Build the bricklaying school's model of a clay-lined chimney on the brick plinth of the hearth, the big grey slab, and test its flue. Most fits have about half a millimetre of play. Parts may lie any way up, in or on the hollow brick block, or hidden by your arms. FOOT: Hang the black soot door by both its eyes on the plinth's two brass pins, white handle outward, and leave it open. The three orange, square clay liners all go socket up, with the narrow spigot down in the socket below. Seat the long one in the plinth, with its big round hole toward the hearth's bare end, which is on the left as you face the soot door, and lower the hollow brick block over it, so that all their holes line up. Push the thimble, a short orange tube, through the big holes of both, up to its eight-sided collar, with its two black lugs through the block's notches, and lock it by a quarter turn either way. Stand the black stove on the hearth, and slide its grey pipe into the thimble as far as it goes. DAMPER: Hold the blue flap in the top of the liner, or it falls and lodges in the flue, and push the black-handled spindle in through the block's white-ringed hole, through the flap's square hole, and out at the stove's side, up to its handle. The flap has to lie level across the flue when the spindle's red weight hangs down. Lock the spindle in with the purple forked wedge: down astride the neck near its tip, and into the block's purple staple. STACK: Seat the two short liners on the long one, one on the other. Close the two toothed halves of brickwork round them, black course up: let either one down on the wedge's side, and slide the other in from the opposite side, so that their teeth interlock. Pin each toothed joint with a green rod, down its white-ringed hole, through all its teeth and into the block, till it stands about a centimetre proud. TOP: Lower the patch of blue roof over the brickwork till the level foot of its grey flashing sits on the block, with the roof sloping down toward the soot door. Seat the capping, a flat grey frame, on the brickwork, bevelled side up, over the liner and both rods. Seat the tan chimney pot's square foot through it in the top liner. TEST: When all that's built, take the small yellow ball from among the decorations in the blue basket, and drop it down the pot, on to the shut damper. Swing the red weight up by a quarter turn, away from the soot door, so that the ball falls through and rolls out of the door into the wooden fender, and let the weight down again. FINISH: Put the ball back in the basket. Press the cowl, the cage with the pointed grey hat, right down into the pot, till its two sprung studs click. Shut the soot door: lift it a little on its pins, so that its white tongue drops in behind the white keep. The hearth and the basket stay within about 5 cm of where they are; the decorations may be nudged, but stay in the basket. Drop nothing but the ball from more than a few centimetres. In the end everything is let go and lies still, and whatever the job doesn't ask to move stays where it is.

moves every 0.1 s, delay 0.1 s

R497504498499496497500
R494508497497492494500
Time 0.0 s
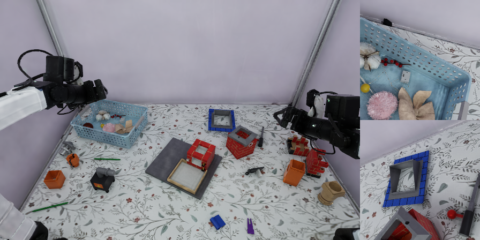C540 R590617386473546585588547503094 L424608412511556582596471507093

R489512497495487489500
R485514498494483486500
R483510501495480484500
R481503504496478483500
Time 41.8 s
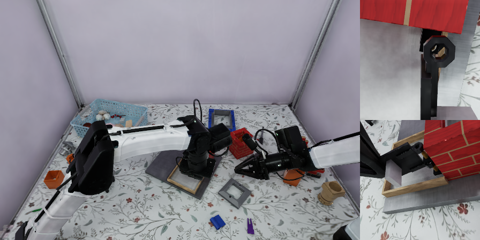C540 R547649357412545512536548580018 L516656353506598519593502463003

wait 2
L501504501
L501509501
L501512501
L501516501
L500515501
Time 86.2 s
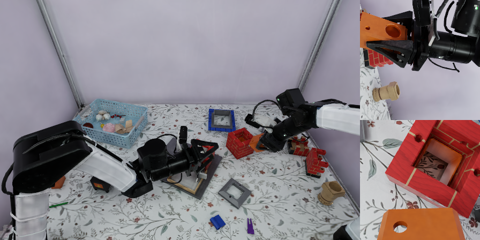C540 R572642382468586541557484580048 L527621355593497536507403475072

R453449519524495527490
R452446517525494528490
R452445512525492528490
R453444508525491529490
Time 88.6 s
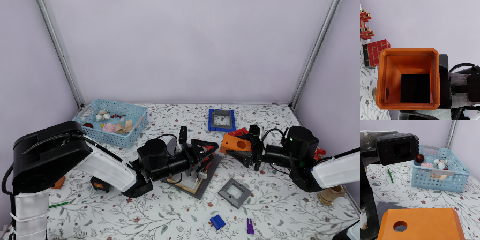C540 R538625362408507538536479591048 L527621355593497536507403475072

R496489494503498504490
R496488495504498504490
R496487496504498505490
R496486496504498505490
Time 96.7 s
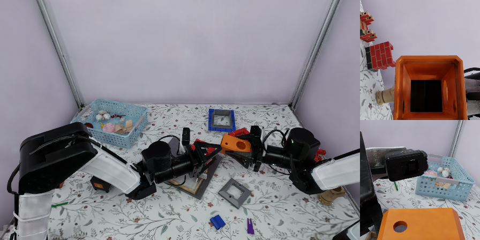C540 R537623360407503536534477591048 L529623354593498538508404474073

L485494497
L484496497
L487496497
L489496497
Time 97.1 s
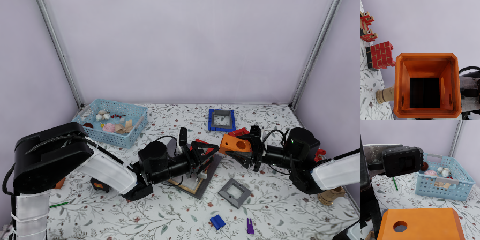C540 R537623360407503536534477591048 L527623354593498538509404474073

L491494498
L491493498
L492493498
L492493498
L493493499
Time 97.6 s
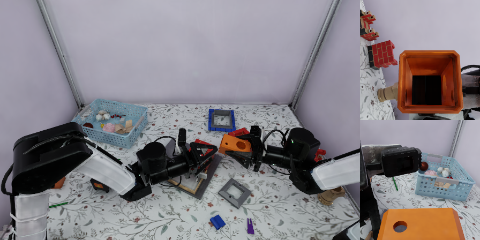C540 R537623360407503536534477591048 L526622354593498538509404474073

L496497499
L498502499
L500505499
L500505500
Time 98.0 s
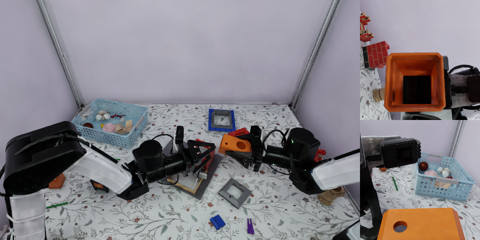C540 R537623360407503536534477591048 L525620353593497537507404473073

L501504500
L501504501
L501503501
L501503501
L501503501
L501503501
L501503501
L499512500493500505500
L498521499487501510500
L494522498481501513500
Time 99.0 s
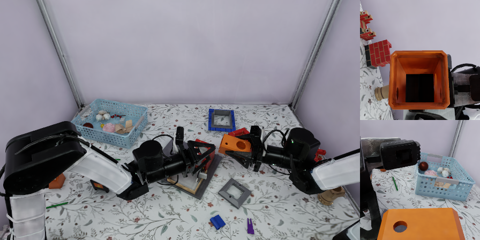C540 R537623360407503536534477591048 L525622353593499537509404475073

L489516497477501514500
L484501496476500512500
L481494496475500511500
L480492495474500511500
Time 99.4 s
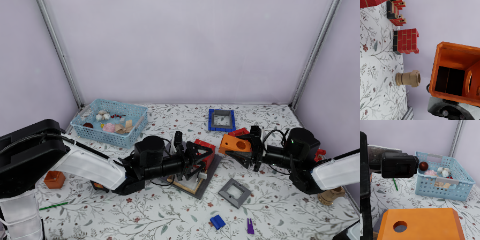C540 R537623360407503536534477591048 L521626353592518535522403493073

L480492495473500512500
L481491494473500512500
L480491492473501512500
L479491491473501512500
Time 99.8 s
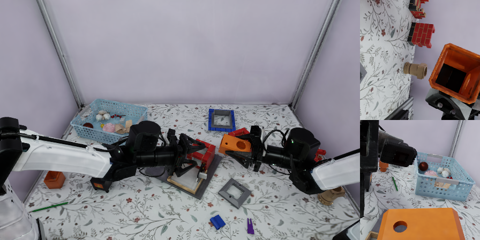C540 R537623360407503536534477591048 L515622353589534530531406515073

L478492490472501512500
L478491490471500512500
L477490488471501513500
L476488487471501513500
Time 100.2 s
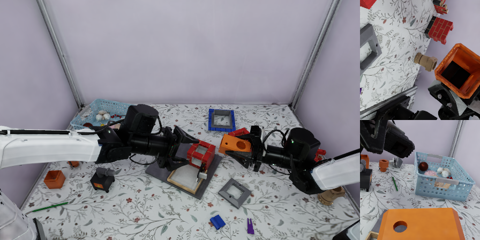C540 R537623360407503536534477591048 L510619353585549521540416536073

L475487486471501513500
L474487485471501513500
L474488485470501513500
L474491485469501513500
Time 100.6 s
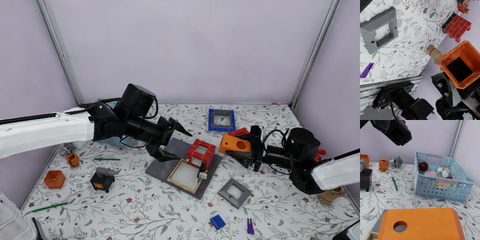C540 R537623360407503536534477591048 L504612353579560509547430553073

L475496485468501514500
L475500484467501516500
L475498483468501516500
L476494484469501514500
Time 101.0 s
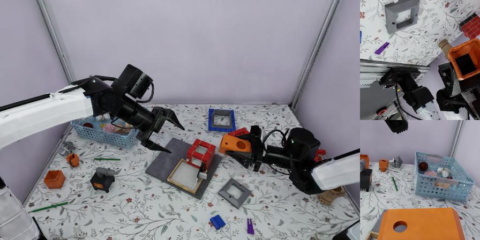C540 R537623360407503536534477591048 L498607353573568495553449568073

L476493485470500513500
L481492490475500510500
L486493494479501508500
L492495496485501505500
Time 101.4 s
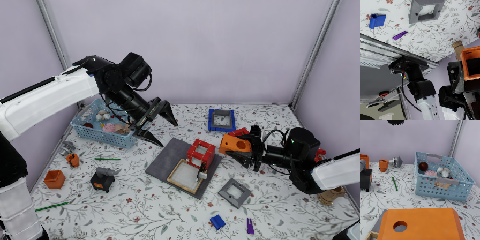C540 R537623360407503536534477591048 L493603354567572482554469578073

L495496498489501503500
L496499495492501502500
L498499494494502501500
R500502504504503498490 L499500493494502501500
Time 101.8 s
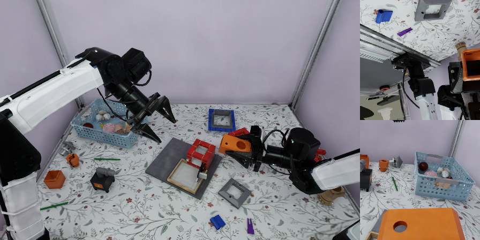C540 R537623360407503536534477591048 L492601356565573478555475580073

R500503508508506495490 L499500493495502500500
R496502509514509491490 L500501494495502500500
R492500507519511488490 L500501494495501500500
R486498503522511487490 L500501495496501500500
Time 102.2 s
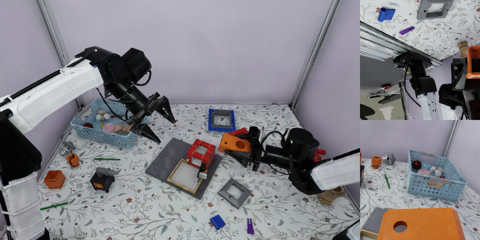C540 R536623361408504540537470588048 L492601355565572476555477580073

R485494501524511486490 L500501497
R484489501526511486490
R484487501527512486490
R485487501528512486490
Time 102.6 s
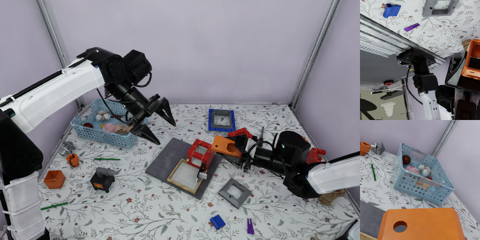C540 R530623360411505546537448577048 L492602354564572474556479580073

R485488501527512485490
R486488501527513485490
R485487501527513485490
R485488500527512486490
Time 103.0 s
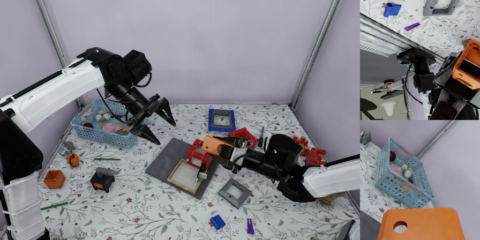C540 R523620358415504552533426559048 L492601354564572473556480580073

R485490501527512485490
R485492502527512485490
R484490501527512486490
R483486499528512487490
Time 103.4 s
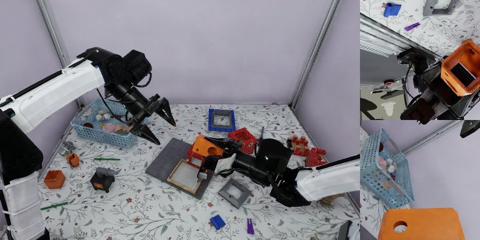C540 R516619356419502558524411537048 L492601354564572473556480580073

R483483499528512488490
R484482498528511489490
R485483499527511489490
R485484498526510490490
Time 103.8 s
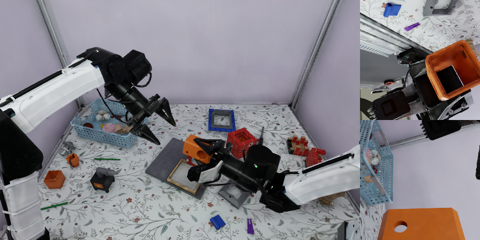C540 R509617354422498563513402513048 L492601354564572473556480580073

R485484497525510490490
R491486499519508494490
R493487499517507495490
R494487499515507496490
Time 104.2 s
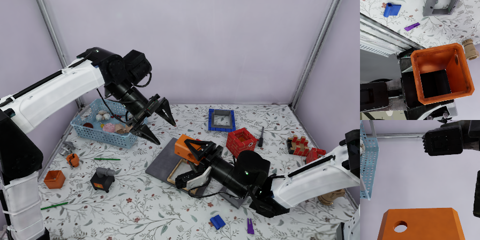C540 R504616353425493566503400493048 L492601354564572473556480580073

R492488498513506496490
R491489496511504497490
R493491497509503497490
R494493498508503498490
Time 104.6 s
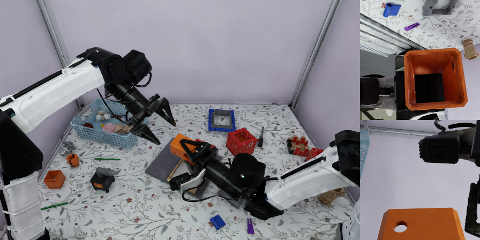C540 R501615352427489567498402482048 L492601354565572474556479580073

R495494498507503498490
R495495497505502499490
R495495496504501500490
R497494498503501501490
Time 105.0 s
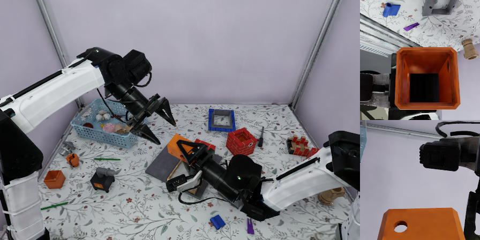C540 R499615352427488568495403478048 L492601354565572474556479580073

R498494498
R500495499
R500494499
R500494499
R500495499
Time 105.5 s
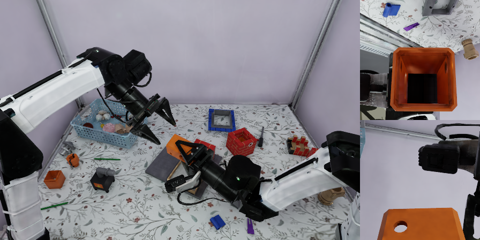C540 R498615352427488568495403477048 L492601354565572474556479580073

R500495499
R500497499
hold
hold
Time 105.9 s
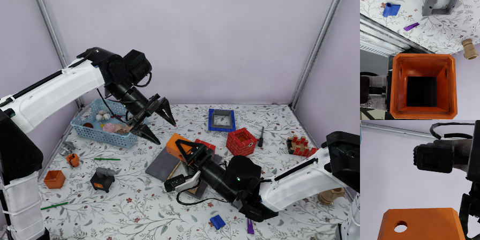C540 R498613352428486568496403475048 L492601354565572474556479580073

hold
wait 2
L505502502501499499506
L511503504503499498506
L517509502503499498510
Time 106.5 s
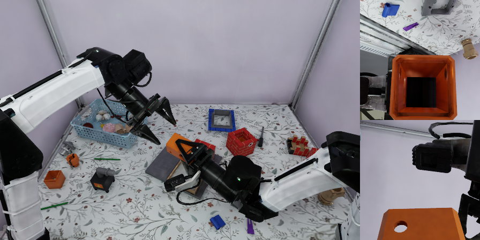C540 R498613352428486568496403475048 L492601355565571474556478580076

L520516497501499500507
L522523492499500501505
L522521490
L517517493
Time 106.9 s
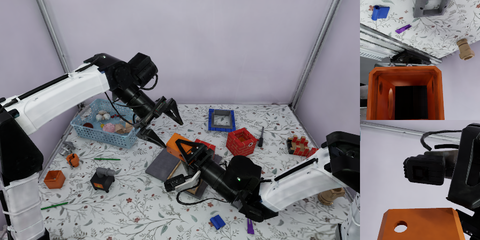C540 R498613352428486568496403475048 L497605355566571476556475579085

L513516494
L510515493499499502500
L509515492
L508512491498500502500
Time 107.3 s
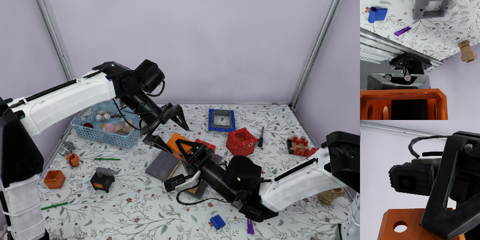C540 R498613352428486568496403475048 L501609354566571476556475579085

L507512491
L505513491497500503500
L504514490497501503500
L503514489497501503500
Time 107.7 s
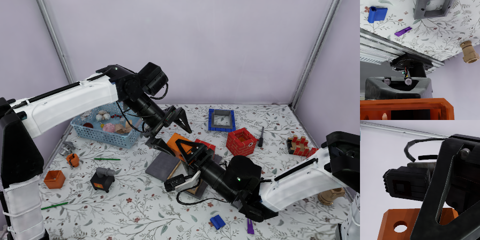C540 R498613352428486568496403475048 L503610352566571476556475579085

L502513491497500503500
L501512493497500503500
L501508494497500502500
L501508494497500502500
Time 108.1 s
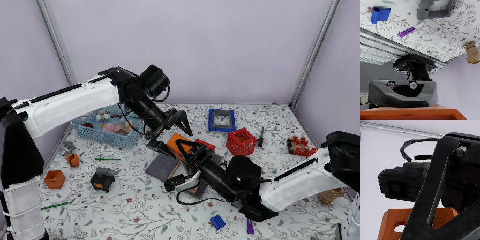C540 R498613352428486568496403475048 L503611351565572475557476578085

L501508494497500502500
L501508494497500502500
L501507495498500502500
L501505496
L500503498
hold
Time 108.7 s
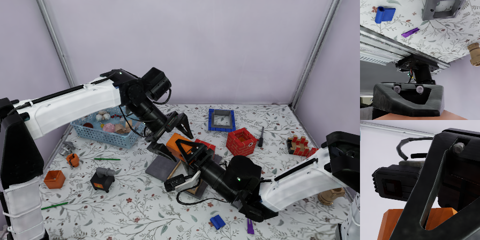C540 R498613352428486568496403475048 L504613350564572473558478579085

hold
hold
hold
L500499501500500500460
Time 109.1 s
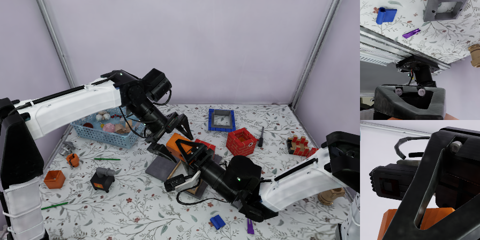C540 R498613352428486568496403475048 L504614350564572473558479579085

L500499501500500500460
L500499501500500500464
L500499500500500500487
L500499500500500500487
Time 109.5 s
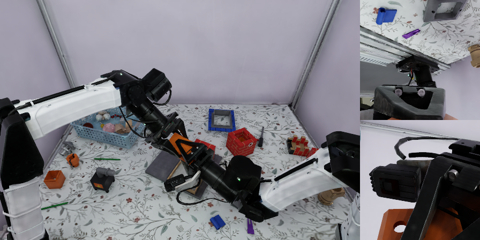C540 R498613352428486568496403475048 L504614350564572473558479579048

L500499500500500500487
R500500500500500500514
R500500500500500500514
R500500500500500500513
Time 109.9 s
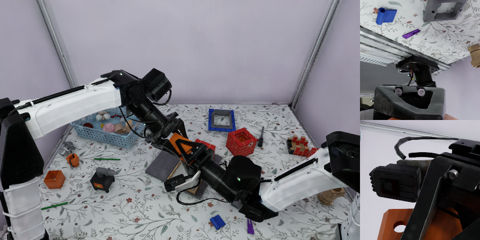C540 R498613352428486568496403475054 L504614350564572473558479579048

hold
R503499499
R506498497501501501500
R512499492
R519499487500502502500
R526504482499503501500
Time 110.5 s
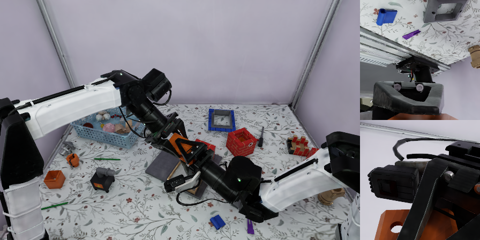C540 R499614350428486567496403475061 L503614350563573473558479579048

R531502480498503502500
R530499481497503504500 L501498500
R528500484496503505500
R524501486494503505500
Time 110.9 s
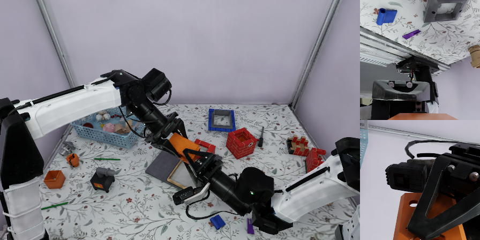C540 R504616344427488567495403477061 L504614350563573473558479579048

R521503487493503505500
R520503488492503506500
R520504488491503506500
R521507489490503506500
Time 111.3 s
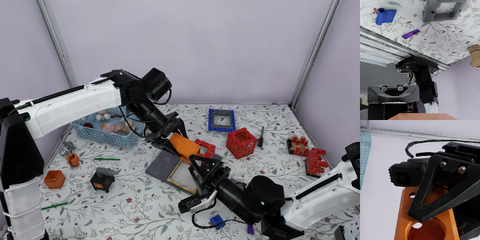C540 R507617338427489568498402482061 L504613350564572473558478579048

R521506490489503506500
R521508491488503506500
R521510492487503505500
R522515492485503504500
